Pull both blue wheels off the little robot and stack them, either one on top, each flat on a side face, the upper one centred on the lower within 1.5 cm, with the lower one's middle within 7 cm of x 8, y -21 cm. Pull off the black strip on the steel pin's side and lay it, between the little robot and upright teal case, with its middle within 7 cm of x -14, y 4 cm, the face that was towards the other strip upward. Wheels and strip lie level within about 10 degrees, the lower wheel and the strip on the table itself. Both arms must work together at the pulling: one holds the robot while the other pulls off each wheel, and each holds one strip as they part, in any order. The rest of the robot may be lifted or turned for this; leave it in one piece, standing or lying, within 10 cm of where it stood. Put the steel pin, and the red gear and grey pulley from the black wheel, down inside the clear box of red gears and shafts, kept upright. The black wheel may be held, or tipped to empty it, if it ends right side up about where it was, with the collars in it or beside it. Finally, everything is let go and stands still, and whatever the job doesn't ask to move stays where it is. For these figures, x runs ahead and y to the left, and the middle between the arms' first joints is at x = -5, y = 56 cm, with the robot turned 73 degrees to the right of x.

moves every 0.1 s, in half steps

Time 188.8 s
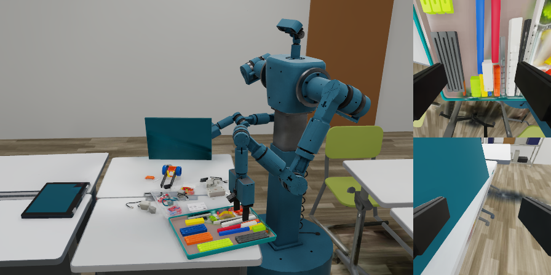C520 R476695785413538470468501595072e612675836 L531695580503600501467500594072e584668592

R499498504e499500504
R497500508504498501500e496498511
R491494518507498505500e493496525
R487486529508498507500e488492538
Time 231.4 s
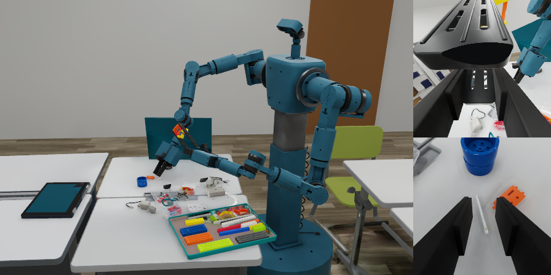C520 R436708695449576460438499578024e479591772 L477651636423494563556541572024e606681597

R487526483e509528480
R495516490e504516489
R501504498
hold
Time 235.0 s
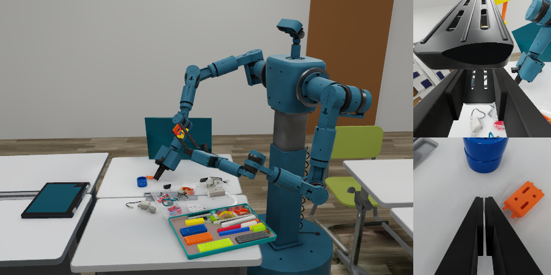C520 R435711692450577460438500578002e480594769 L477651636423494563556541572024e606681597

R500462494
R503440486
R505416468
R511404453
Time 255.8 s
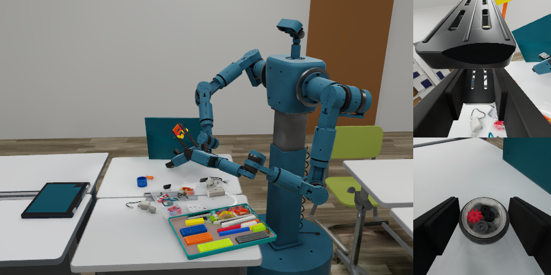C520 R450707731425553540546500589049e495613750 L477651636423494563556541572024e606681597

R510496495e495512509
R511500498
R513496494
R513494492
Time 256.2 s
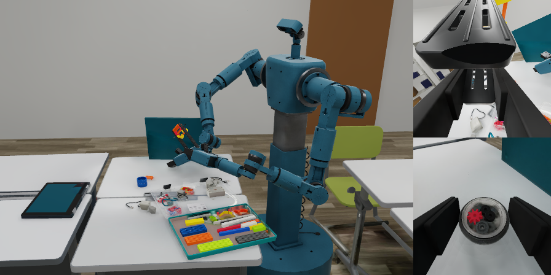C520 R452706730425553540546500589049e494614750 L477651636423494563556541572024e606681597

R511494493
R508496495e498510506
R506498496535474481500e498508506
R504502499571450462500
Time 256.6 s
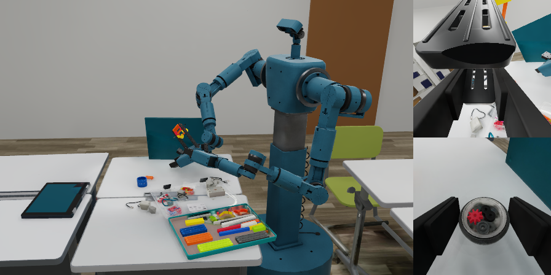C520 R454706728425553539532477592049e495614750 L477651636423494563556541572024e606681597

R499500502578446460500
R497500501578446460500
R498498499576446460500
R500498500576446460500
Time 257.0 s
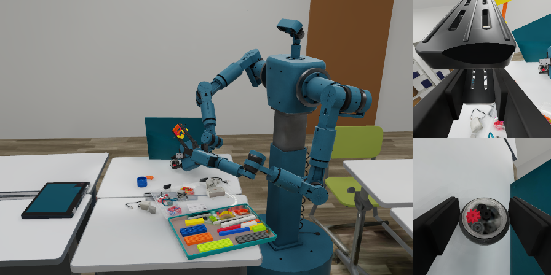C520 R454706729425553539480425563049e496612748 L477651636423494563556541572024e606681597

R498498499576446460500e500500500
R499498497576444460500e499502502
R500500500571448462500
R499500502567454467500
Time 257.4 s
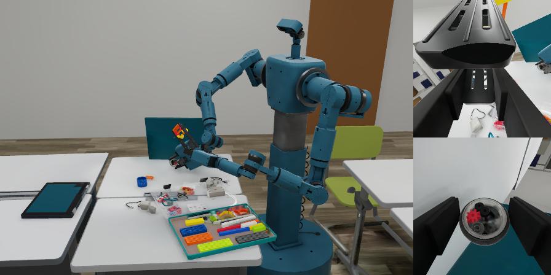C520 R454706728425553539441419497049e496612747 L477651636423494563556541572024e606681597

R500498500562458469500
R501498498556460469500
R498498499551462472500e496504505
R498498499549464475500e495508507
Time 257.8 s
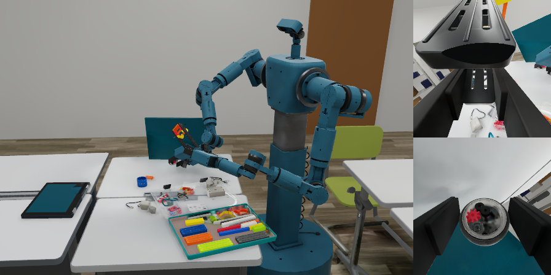C520 R454705728425553538435446446049e496611747 L477651636423494563556541572024e606681597

R502502501549466475500
R500502500550466473500
R500500500553464472500
R500498500554462473500
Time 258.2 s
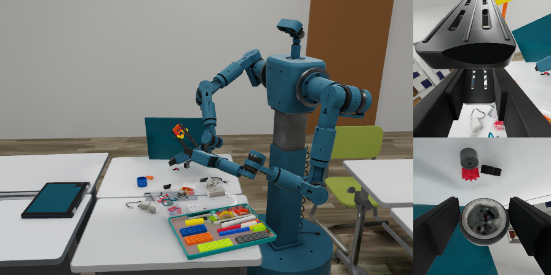C520 R454706729425553539448489415049e497612746 L477651636423494563556541572024e606681597

R498486499536480496500
R498476499518498521500e528540482
R503474499516500527500e532550482
R504474499514498526500
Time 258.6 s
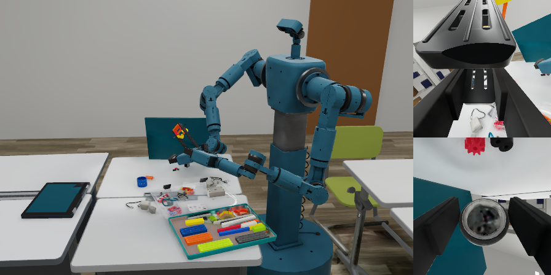C520 R454701729418536544452498412049e502617743 L477651636423494563556541572024e606681597

R503484497507498515500
hold
hold
hold
R500500500463514521500
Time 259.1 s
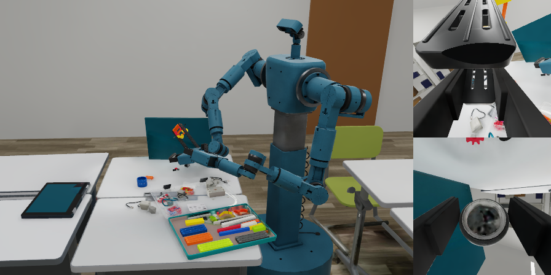C520 R454699729416532544451490413049e504619741 L477651636423494563556541572024e606681597

R499500502426528539500
R500502500419530541500
R500502500416530544500
R502500501419530543500e490518516
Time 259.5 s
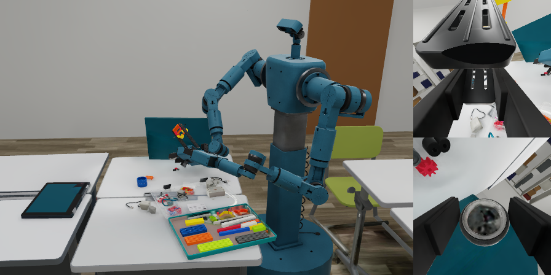C520 R454699728415531543450427454049e504621743 L477651636423494563556541572024e606681597

R502502501419530541500e490516516
R501504503419530541500
R499500502419530543500
R501502503417530542500
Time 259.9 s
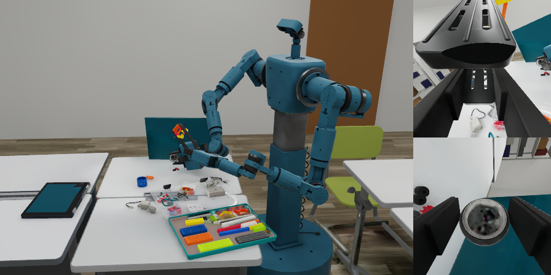C520 R454699728415531543476405521049e502624745 L477651636423494563556541572024e606681597

R502502501419530543500
R500502500419532543500e503500497
R500502500419530543500e502494494
R498498499419530543500
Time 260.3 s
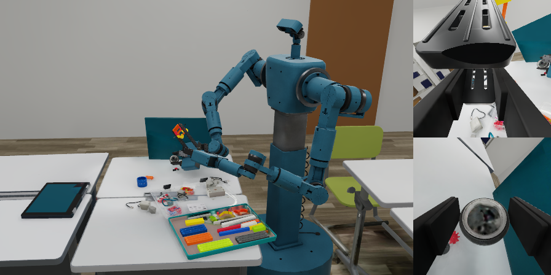C520 R454699729416531544517437576049e502625746 L477651636423494563556541572024e606681597

R500500500419530543500
R501500503419530543500
R501502503419530543500e501492496
R500502500456516522500e503488491
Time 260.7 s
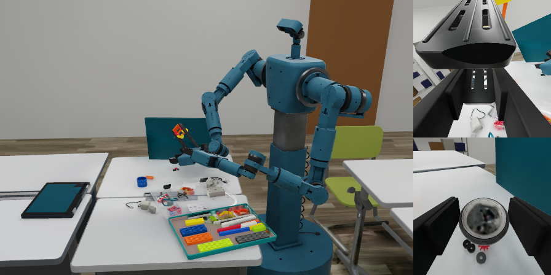C520 R454700729416531545546497589049e502626747 L477651636423494563556541572024e606681597

R497496497492502504500
hold
hold
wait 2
R493504502499500497500e495494502
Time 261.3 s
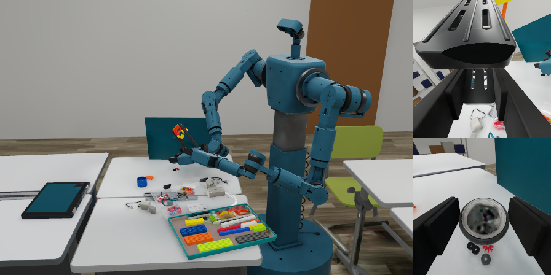C520 R454699729416532544547500588049e501624747 L477651636423494563556541572024e606681597

R478522509496498488500e481476510
R462536518491498478500e465456519
R455536524486500474500e459446526
R461528524487502478500e463448525
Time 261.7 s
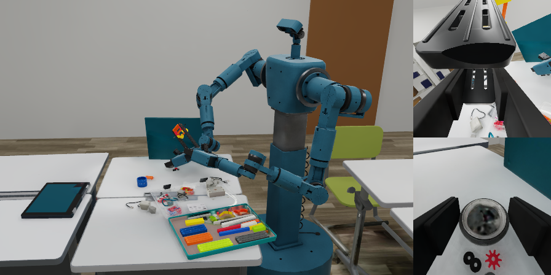C520 R447707732423549540545499589049e495616750 L477651636423494563556541572024e606681597

R472512518491502488500e479466516
R488502509e491486507
hold
hold
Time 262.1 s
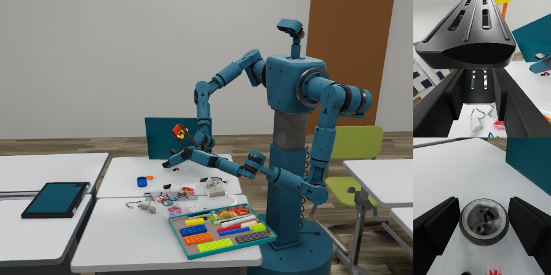C520 R445708733425553539546499589049e493613752 L477651636423494563556541572024e606681597

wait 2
R500508500
R500514500
R500508500500500500514
R500502500500500500511
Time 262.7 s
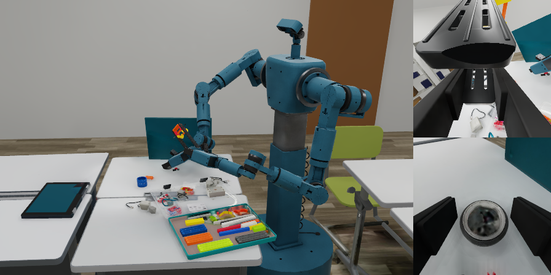C520 R445710734425553540546499589059e493614752 L477651636423494563556541572024e606681597

hold
hold
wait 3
R505486498498500495500
R510470495496500492500
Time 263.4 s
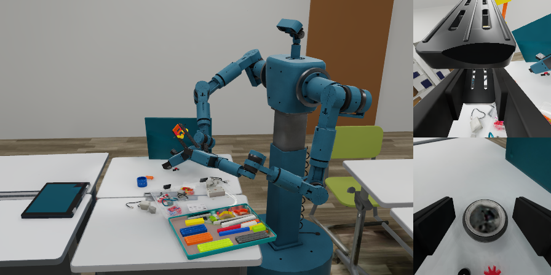C520 R445708733426555538546500589060e492611753 L477651636423494563556541572024e606681597

R524462487491500484500
R538462478485500471500e461442543
R540458476484502469500e461440550
R542458477482502468500
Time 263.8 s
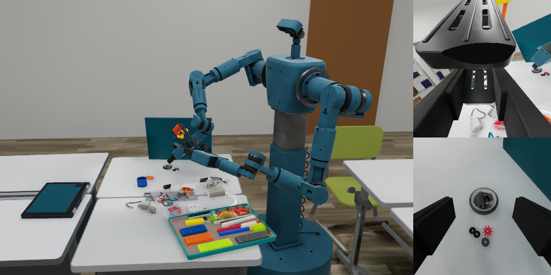C520 R454700728439573532546499589060e485599760 L477651636423494563556541572024e606681597

R541456474481500470494
R542458477483500470494
R542460479483500470489
R537462479485502471489e489436530
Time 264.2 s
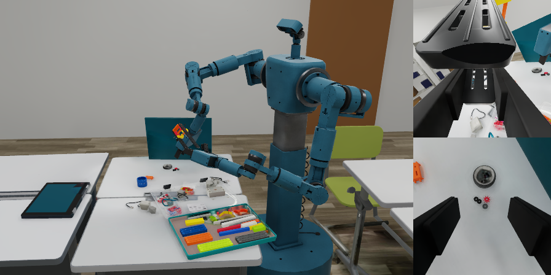C520 R464692723459589522546500589048e480590770 L477651636423494563556541572024e606681597

R516480491493502485489e499450508
R496492501498500499489
R499498502500500500489
R500500500500500500494
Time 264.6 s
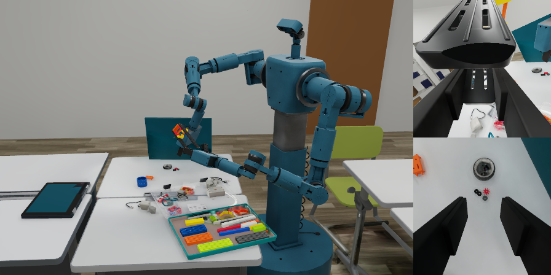C520 R465690723463591520546500589033e480584771 L477651636423494563556541572024e606681597

hold
hold
hold
R498510506502498505500e502508494
R491534520509490516500e507526479
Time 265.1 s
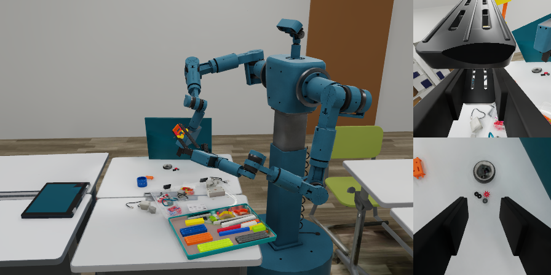C520 R464692724459589520545500590032e480586770 L477651636423494563556541572024e606681597

R483556530516482527500e515548465
R484562522518474532500e520562456
R493562508514470533500e525566456
R500548494506474525500e524554464
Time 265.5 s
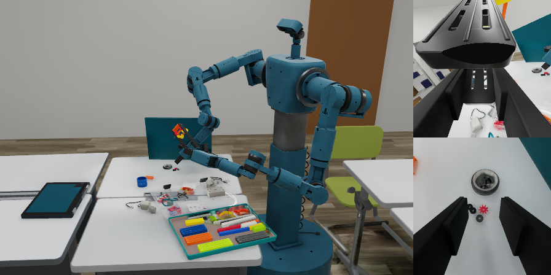C520 R460704727436574519528499596032e484597762 L477651636423494563556541572024e606681597

R503528491503482514500e514532478
R503512497502492507500e507514492
R503504499
hold
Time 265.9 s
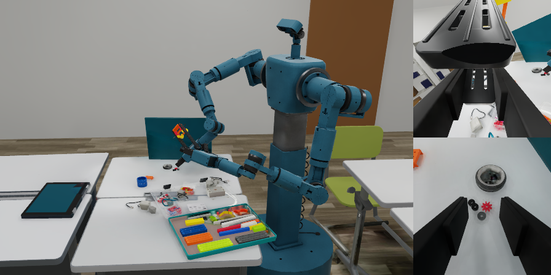C520 R461706726431570516522500598032e486601759 L477651636423494563556541572024e606681597

hold
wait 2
R499502502501510498495
R499504502500520500495
R501504498498516499494
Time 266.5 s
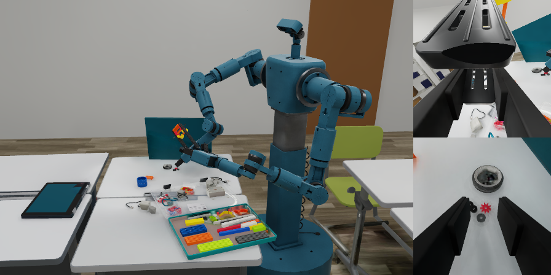C520 R460707727432570521530500595027e486602758 L477651636423494563556541572024e606681597

R501504498498506499494
R498502499500500500494
R498504499500500500495
R498504499e497516509
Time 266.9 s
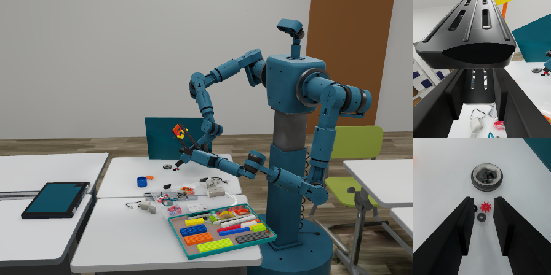C520 R460707726433571522532500595020e487603758 L477651636423494563556541572024e606681597

R498504499e496518511
R502506501
R500504500
R498504499
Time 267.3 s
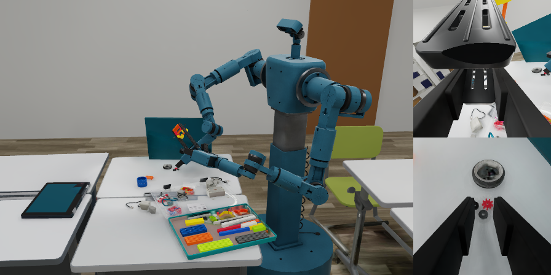C520 R461708726433571522532500595019e486605759 L477651636423494563556541572024e606681597

hold
R497504501
R497504501
R498502499
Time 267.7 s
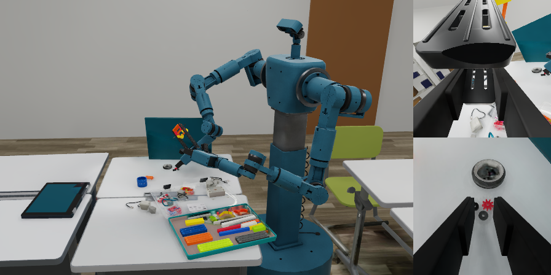C520 R460709726433571522532500595019e486606759 L477651636423494563556541572024e606681597

R498504499e497514508
R500506500e497516509
R500506500
hold
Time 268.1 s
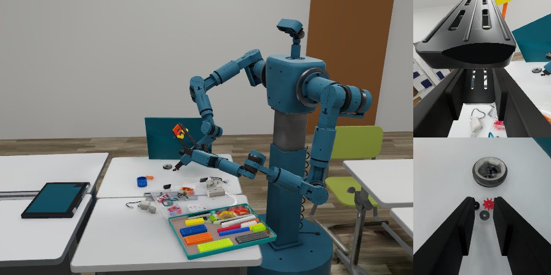C520 R460710726433571522532500595019e486608760 L477651636423494563556541572024e606681597

R497502501
R497504501
R498504499
R498504499
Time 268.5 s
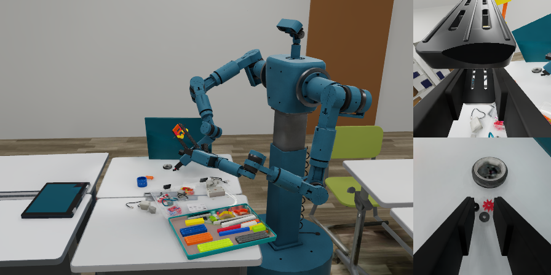C520 R459710726433571523532500595019e486609760 L477651636423494563556541572024e606681597

hold
R500504500
R500506500
R500506500
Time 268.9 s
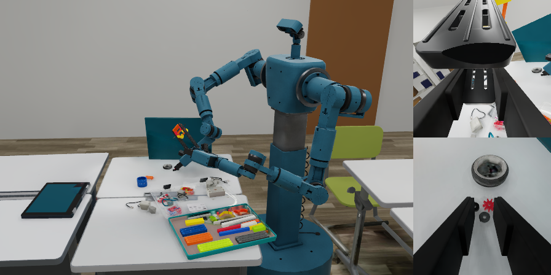C520 R459711726433571523532500595019e486609760 L477651636423494563556541572024e606681597

R500504500
R500504500
R500504500e498512506
R502504501e500514506
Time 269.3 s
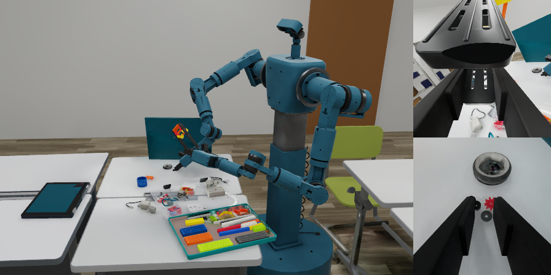C520 R459712726433571522532500595019e486611760 L477651636423494563556541572024e606681597

R502506501
R500506500
R500500500
R500500500
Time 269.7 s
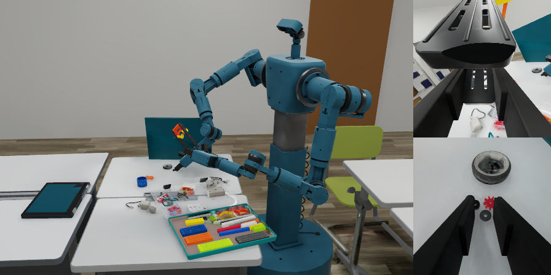C520 R459712726433571523532500595019e486611761 L477651636423494563556541572024e606681597

hold
R500498500
R502496501
hold
R500500500500500500495
R498500499500500500495
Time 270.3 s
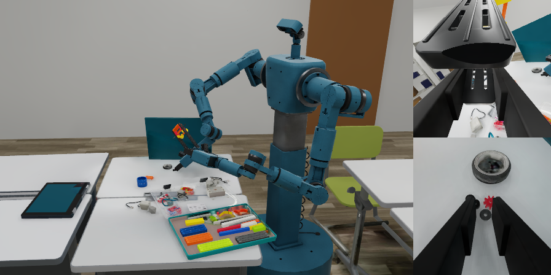C520 R459712726433571522531500595016e486611761 L477651636423494563556541572024e606681597

R498500499500500500494
R500500500500500500494
R500500500500500500495
R500500500500500500495
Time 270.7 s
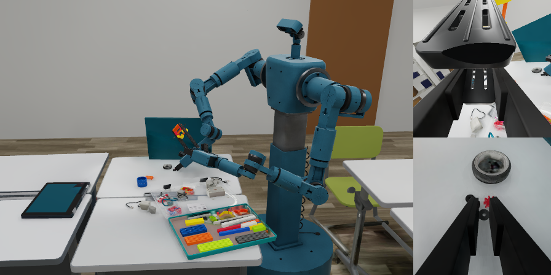C520 R459712726433571522531500595010e486611761 L477651636423494563556541572024e606681597

R500500500500500500495
R500500500500500500495
R500494500500500500507
R500486500
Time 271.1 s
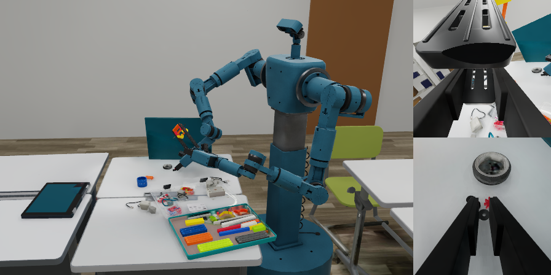C520 R459712726433571522531500595010e486610761 L477651636423494563556541572024e606681597

R498462493
R498440487
R493418468
R490406452
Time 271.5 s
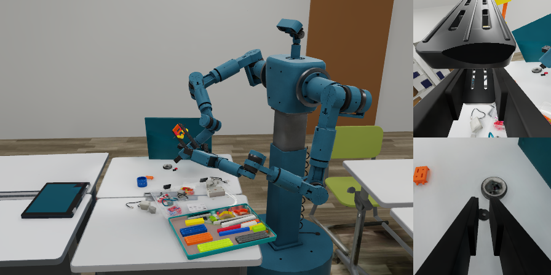C520 R458698722433571523532500595010e485602760 L477651636423494563556541572024e606681597

R495442466
R500484489
hold
hold
R498502493500498500500e501500498
